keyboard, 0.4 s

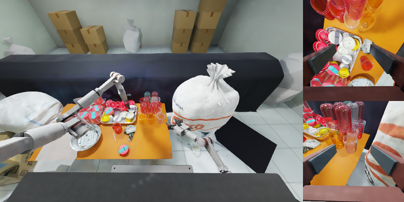R 159 760 477, -40 50 77, 89 0 46, 78. L -205 686 591, 13 99 5, 34 0 -94, 78. Base. Camera 920, 0 73 68, 100 0 0

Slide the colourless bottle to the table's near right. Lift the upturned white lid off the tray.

R> f28 L> f28
